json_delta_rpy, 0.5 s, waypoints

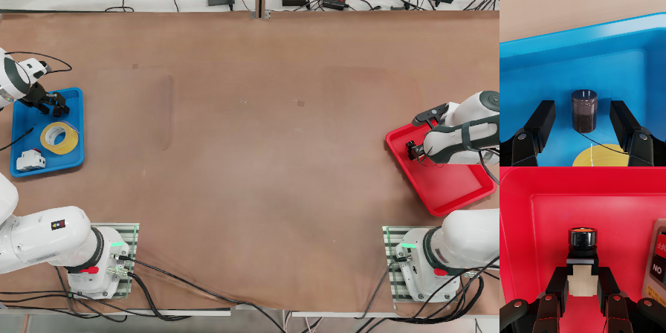R 326 -561 26, 1 0 -100, 39 -92 0, 30. L 513 787 21, 1 1 -100, 3 -100 -1, 64. Camera -51 21 1033, 31 2 -95, 0 -100 -2

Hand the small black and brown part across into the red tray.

{"right": {"rotation": {"roll": 0.0, "pitch": 0.0, "yaw": 0.1}, "grip": 0.94}, "left": {"position": {"x": -2.1, "y": -1.6, "z": 1.1}, "rotation": {"roll": -0.4, "pitch": 0.3, "yaw": 0.0}, "grip": 0.07}}
